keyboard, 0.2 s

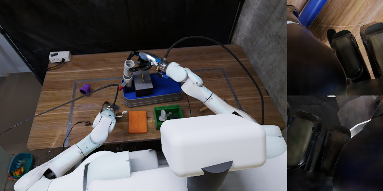R -72 755 745, -93 37 -6, 14 19 -97, 47, tips 32 -130 246, 33 -191 247, 32 -137 143, 51 -142 133, 63 -144 118. L -179 1001 562, -25 97 -1, -14 -2 99, 46, tips -45 138 236, -45 194 236, -17 148 143, 1 155 132, 19 160 122. Camera 1039, 0 81 59, 100 0 0

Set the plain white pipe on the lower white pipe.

R> x47 L> d1 r7 z3
